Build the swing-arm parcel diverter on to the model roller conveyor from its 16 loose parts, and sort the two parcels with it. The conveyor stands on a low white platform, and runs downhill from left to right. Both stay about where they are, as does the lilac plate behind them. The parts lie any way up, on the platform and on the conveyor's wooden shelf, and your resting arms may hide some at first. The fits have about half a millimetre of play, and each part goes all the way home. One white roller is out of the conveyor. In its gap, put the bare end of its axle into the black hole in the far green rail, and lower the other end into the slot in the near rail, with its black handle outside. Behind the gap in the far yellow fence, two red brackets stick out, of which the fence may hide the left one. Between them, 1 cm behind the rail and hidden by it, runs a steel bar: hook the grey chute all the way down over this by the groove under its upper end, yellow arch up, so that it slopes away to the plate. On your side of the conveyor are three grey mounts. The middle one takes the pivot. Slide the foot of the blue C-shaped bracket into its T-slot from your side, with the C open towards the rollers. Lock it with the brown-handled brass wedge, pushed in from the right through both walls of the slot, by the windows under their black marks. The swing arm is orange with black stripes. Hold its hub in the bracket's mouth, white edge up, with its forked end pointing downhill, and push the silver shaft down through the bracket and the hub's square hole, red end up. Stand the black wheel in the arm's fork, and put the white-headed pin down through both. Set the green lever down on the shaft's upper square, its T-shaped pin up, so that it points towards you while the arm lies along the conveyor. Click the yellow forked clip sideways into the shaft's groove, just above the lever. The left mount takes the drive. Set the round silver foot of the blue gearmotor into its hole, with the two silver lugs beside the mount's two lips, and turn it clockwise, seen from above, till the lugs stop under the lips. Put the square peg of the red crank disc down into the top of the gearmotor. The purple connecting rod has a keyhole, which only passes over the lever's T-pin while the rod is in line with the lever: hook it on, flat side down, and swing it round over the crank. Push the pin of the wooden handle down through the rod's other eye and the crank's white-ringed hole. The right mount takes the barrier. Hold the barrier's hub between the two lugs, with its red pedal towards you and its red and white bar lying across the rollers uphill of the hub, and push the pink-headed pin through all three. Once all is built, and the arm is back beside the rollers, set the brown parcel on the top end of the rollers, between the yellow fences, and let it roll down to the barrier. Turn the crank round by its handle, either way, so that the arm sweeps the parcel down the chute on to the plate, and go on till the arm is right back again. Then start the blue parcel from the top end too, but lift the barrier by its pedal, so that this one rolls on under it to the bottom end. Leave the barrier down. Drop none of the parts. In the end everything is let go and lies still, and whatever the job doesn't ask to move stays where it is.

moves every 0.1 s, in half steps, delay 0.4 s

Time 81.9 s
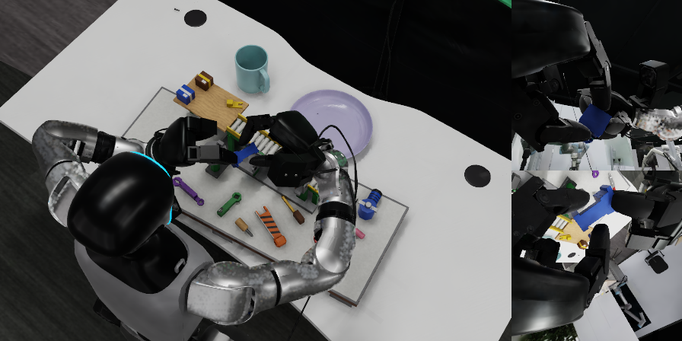C559 R495776424421560491452447570027e527768367 L487779422596526513471585543027e409769426

R500508500
R502506500
R500506500
R500506500
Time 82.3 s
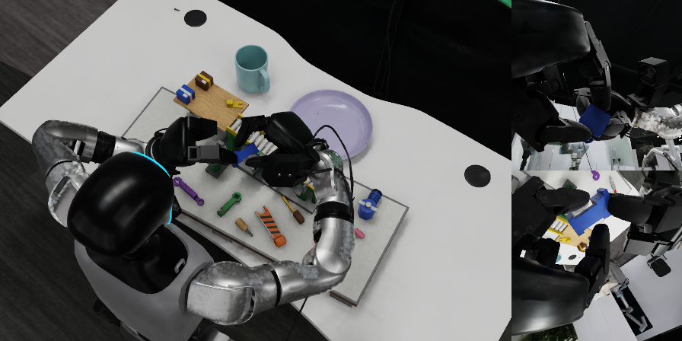C559 R494777424422561491451447570026e527768367 L487779422596526513471585543027e409769426

R500506500
R500504500498500500478
R500502500500500500478
R500500500500500500488
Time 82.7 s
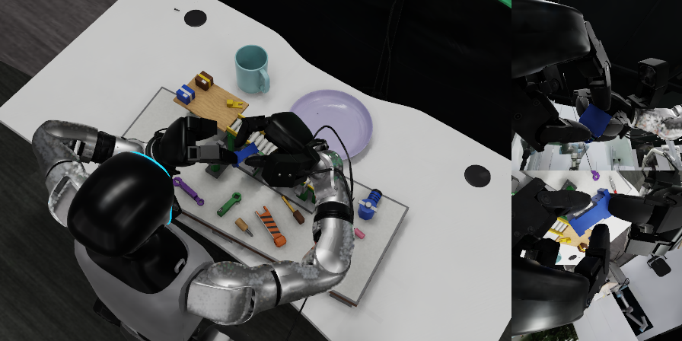C559 R494777424421561491451448570024e527768367 L487779422596526513471585543027e409769426

R500500500500500500489
R500500500500500500489
R500500500500500500489
hold
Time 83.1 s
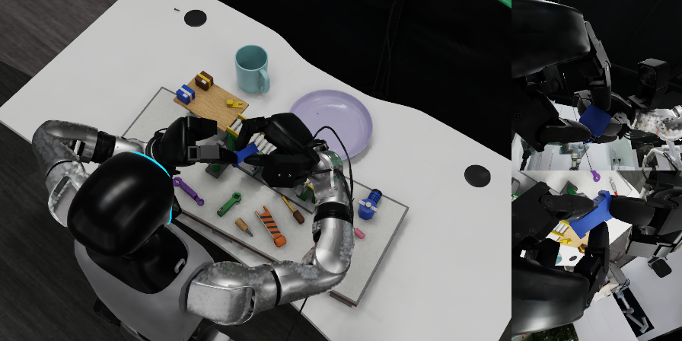C559 R494778424422561491451448570015e527769367 L487779422596526513471585543027e409769426

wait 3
L500500500500502500518
L500500500500502500518
L493500494500500500515
L486500491500498500510
L481500486500500500508
L482500486500500500507
L482502486500502500506
L484504487500502500505e481508486
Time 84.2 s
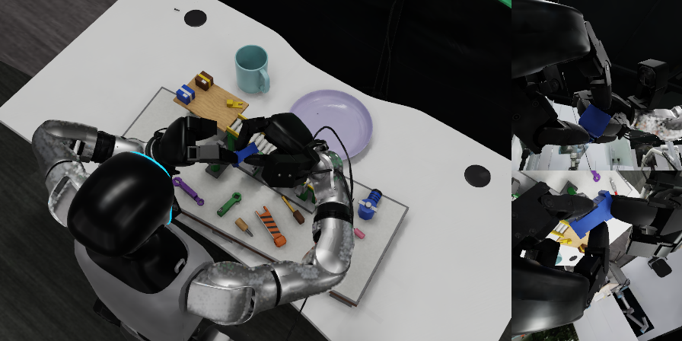C559 R494778424421561491451448570015e527769367 L486779422596526513471586543033e408769426

L484504487502502502505e481508486
L486500487502502500505
L490496490504502501505
L493500492502500500505
